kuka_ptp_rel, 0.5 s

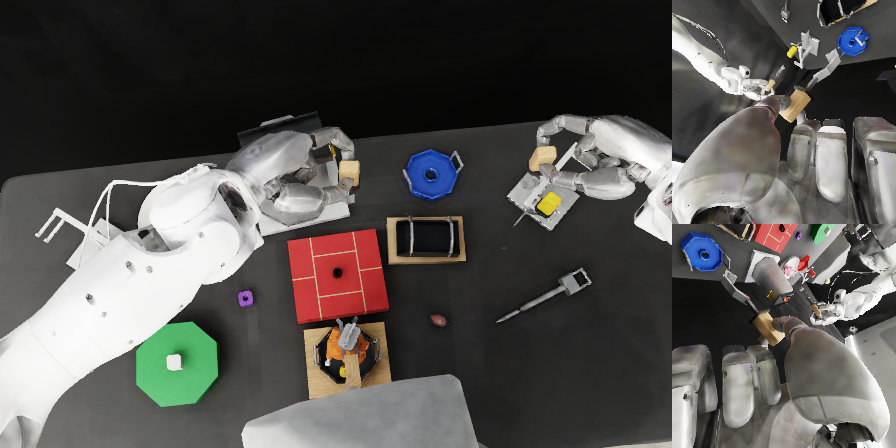R joints 22 -71 77 96 -76 21 6, 485 -308 306, 20 72 -66, -97 23 -4, 15, tips -38 -83 195, -37 -105 194, -19 -77 100, 0 -79 94, 19 -84 81. L joints 94 -41 -3 96 -55 2 -14, 497 -45 326, -10 -78 -62, 99 -10 -3, 15, tips -40 86 193, -39 109 194, -17 76 101, 2 78 95, 21 81 85. Camera 181 25 1073, 32 -5 -95, -16 -99 0

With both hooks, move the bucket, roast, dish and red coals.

R: PTP_REL {A1 9.20, A2 -1.66, A3 0.11, A4 -8.74, A5 0.33, A6 10.09, A7 4.49}
R: GRIP(0.0)
L: PTP_REL {A1 6.54, A2 -9.32, A3 3.59, A4 0.96, A5 5.11, A6 11.24, A7 1.78}
L: GRIP(0.3)
